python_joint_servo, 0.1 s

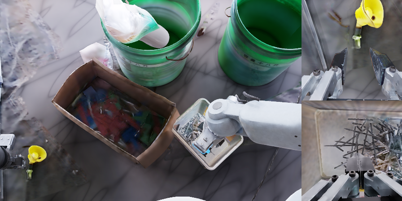R joints -23 35 -62 93 -26 -16 -48, 285 -268 41, 1 0 -100, 84 55 1, 2. L joints -27 -41 125 -93 -123 20 -16, 337 350 103, 0 0 -100, -21 -98 0, 33. Camera 103 -26 1188, 31 -7 -95, -24 -97 0
right.servo_j([-0.406, 0.619, -1.090, 1.621, -0.458, -0.274, -0.842])
right.gripper.move(0.002)
left.servo_j([-0.478, -0.723, 2.174, -1.615, -2.151, 0.342, -0.279])
left.gripper.move(0.033)

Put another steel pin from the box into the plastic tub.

right.servo_j([-0.412, 0.625, -1.093, 1.611, -0.459, -0.272, -0.837])
right.gripper.move(0.000)
left.gripper.move(0.032)
